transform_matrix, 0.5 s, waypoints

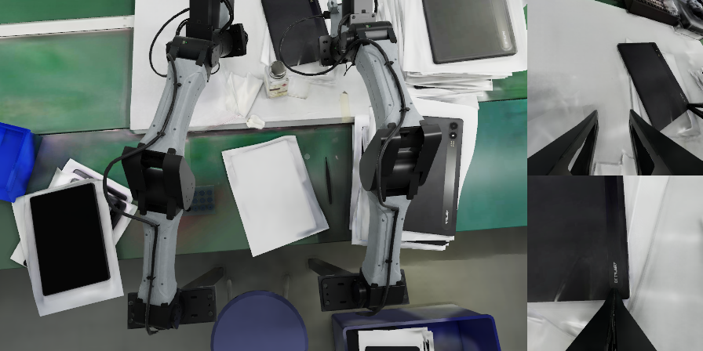R 606 -211 55, 48 9 -88, 10 -99 -5, 0. L 641 26 92, 61 -37 -70, -20 -93 32, 42. Camera 145 1 766, 20 -2 -98, -8 -100 0
right matrix: 0.874 0.098 0.476 0.606 0.063 -0.994 0.090 -0.211 0.481 -0.048 -0.875 0.055; gripper: 0.000
left matrix: 0.764 -0.201 0.613 0.641 0.054 -0.927 -0.372 0.026 0.643 0.317 -0.697 0.092; gripper: 0.042

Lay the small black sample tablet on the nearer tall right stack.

right matrix: 0.853 0.160 0.497 0.612 0.092 -0.983 0.159 -0.237 0.514 -0.090 -0.853 0.061
left matrix: 0.766 -0.202 0.610 0.641 0.051 -0.928 -0.370 0.026 0.641 0.314 -0.700 0.092
